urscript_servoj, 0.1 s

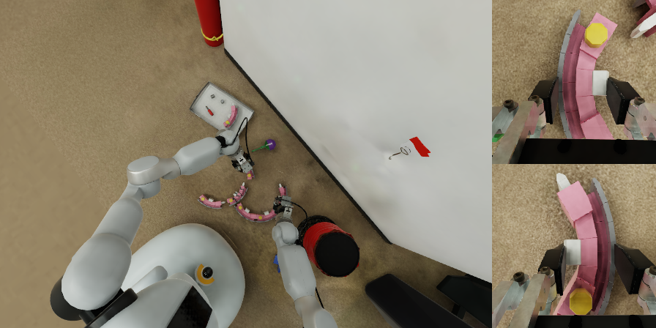R joints -5 70 -76 61 80 -17 17, 461 -35 23, 34 26 -91, 60 -80 0, 47. L joints 25 -62 16 -47 19 -9 56, 419 202 22, -2 -42 -91, -100 5 0, 47. Camera 382 164 1267, 4 5 -100, 76 -65 0
servoj([-0.0955, 1.2247, -1.3332, 1.0690, 1.3979, -0.2949, 0.2985]) # right
rq_move(133) # right
servoj([0.4321, -1.0856, 0.2799, -0.8120, 0.3298, -0.1499, 0.9724]) # left
rq_move(133) # left

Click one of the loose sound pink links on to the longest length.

servoj([-0.0962, 1.2240, -1.3322, 1.0691, 1.3968, -0.2939, 0.2972]) # right
rq_move(201) # right
servoj([0.4347, -1.0838, 0.2792, -0.8162, 0.3298, -0.1486, 0.9694]) # left
rq_move(199) # left
